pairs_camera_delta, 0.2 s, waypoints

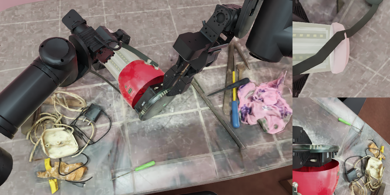R 67 -22 683, -40 61 68, -62 -73 29, 12. L -109 -147 841, 14 6 99, 73 -69 -6, 97. Camera 761, 0 -38 -92

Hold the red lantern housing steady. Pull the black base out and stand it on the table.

R: position x=+7 y=+7 z=-5 rotation rx=+0.1 ry=-0.1 rz=+0.0 grip=-12 | L: position x=+0 y=+2 z=+1 rotation rx=-0.2 ry=-0.1 rz=+0.1 grip=-40
